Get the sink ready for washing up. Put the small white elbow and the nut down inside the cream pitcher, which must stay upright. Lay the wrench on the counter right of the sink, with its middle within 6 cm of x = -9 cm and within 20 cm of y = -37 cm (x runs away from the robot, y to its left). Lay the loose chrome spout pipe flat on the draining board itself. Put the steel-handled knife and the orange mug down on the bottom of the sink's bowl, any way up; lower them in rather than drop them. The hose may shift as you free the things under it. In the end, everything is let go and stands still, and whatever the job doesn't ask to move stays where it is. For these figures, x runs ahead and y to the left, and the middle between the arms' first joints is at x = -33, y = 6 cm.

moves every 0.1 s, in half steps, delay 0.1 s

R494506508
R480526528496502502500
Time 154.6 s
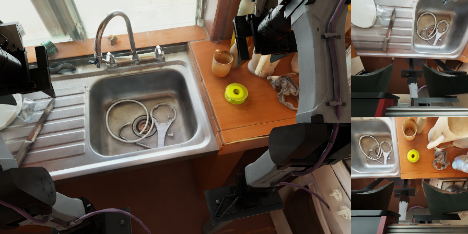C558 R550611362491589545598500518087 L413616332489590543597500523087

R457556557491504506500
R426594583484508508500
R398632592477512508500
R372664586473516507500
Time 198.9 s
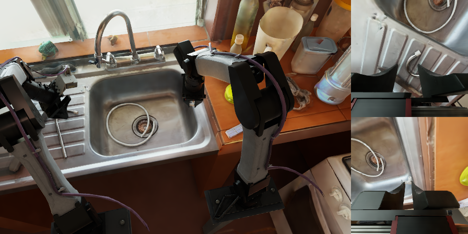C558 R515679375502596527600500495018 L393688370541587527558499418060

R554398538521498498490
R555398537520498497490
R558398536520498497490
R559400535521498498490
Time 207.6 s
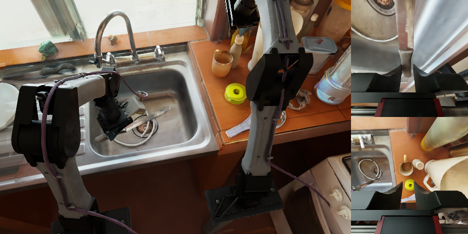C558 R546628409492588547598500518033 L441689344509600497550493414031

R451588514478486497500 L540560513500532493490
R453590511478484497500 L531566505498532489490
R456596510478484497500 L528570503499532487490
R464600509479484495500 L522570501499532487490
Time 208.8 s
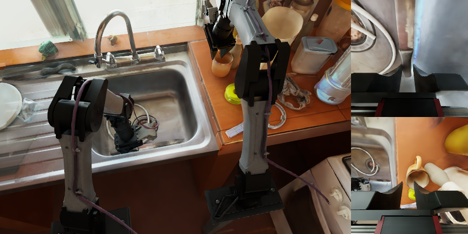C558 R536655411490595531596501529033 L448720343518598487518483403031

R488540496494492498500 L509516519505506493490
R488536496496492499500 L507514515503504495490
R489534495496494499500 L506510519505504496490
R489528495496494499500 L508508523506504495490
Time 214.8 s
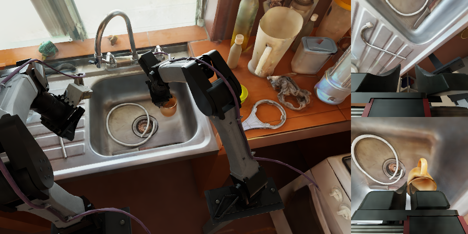C558 R482699386487595530595504530007 L414665333517597516581495441042

R513552492499506492494 L495462514514498505500
R509550494499504492494 L496462512514498505500
R509554494499504492494 L496466512512498504500
R514554490497504490494 L499478509508500503500
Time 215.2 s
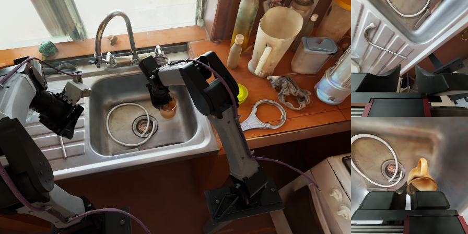C558 R482705386487594530595504530007 L414662333516597519581498442043

R514550490497504490494 L500492503
R511548491499504492494
R510548493499504492494
R513548489497504490494
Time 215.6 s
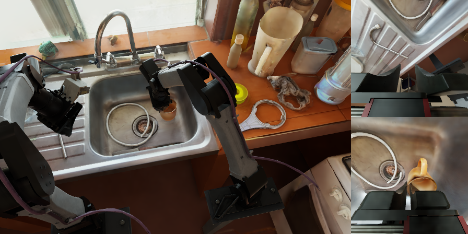C558 R482708386487595530595504530007 L413660334515597521581500442043

R513542489497504490494
R511536491499504492494
R510530493500504493494
R510530493499504492494
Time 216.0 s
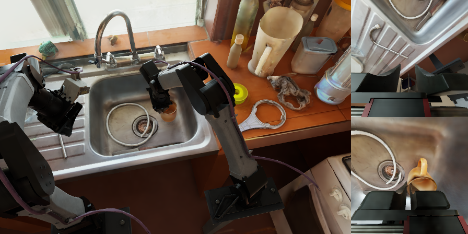C558 R482710386487595529595504530007 L413660334515597521581500442043

R511530491499504492494
R511530491499504492494
R510524493499504492494
R508516496
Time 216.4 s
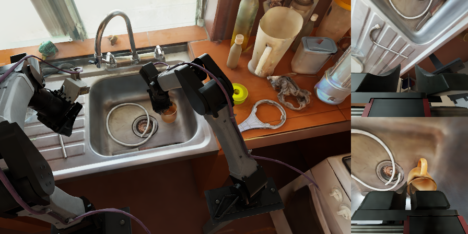C558 R482712385489595529596502529007 L413660334515597521581500442043

R506506499
hold
hold
hold
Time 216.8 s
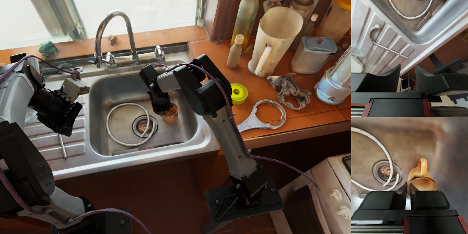C558 R483714385492595529596500528007 L413660334515597521581500442043

hold
R500498500499500502524
R500500500499500502524
R500500500499500502518
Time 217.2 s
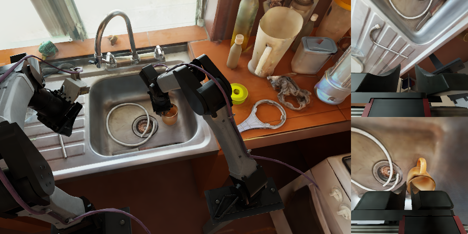C558 R483714385492595529596500528020 L413660334515597521581500442043

hold
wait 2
R498478499
R498454499
R498418496
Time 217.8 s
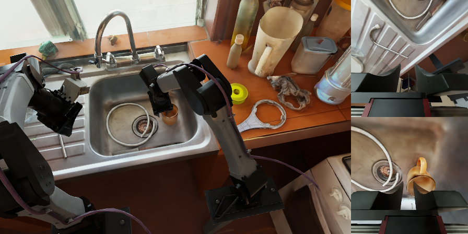C558 R484714384493596528596499528029 L413660334515597521581500442043

R489380505507500507500
R481350509512500511500
R480346503513500512500
R479390505512500511500
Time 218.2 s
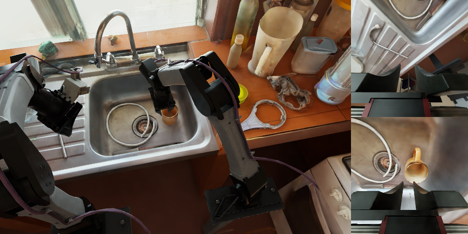C558 R487704380496597524596497527029 L413660334515597521581500442043

R477432511510498510500
R480462510507498507500
R484470508507500505500
R483470510507500505500
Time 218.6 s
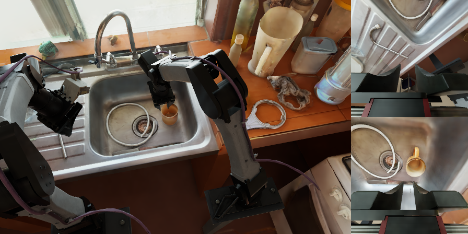C558 R486694380494596527596499527029 L413660334515597521581500442043

R483470510505500506500
R483470513507498505500
R487474511507500505500
R493480507
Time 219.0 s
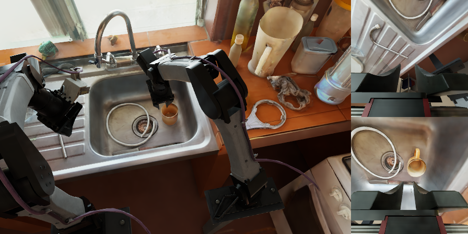C558 R485693380493596528596499527029 L413660334515597521581500442043

R498488503
R500496503
hold
hold
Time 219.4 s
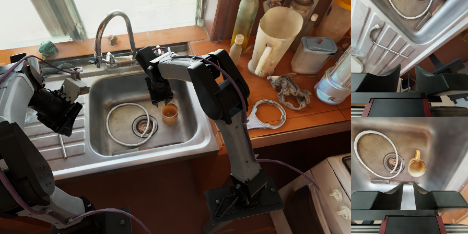C558 R484690381491595530596500528029 L413660334515597521581500442043

hold
hold
hold
hold
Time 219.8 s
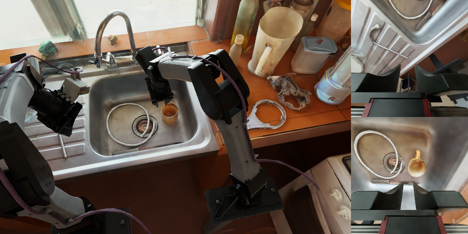C558 R484690381491595530596500528029 L413660334515597521581500442043

hold
hold
hold
hold
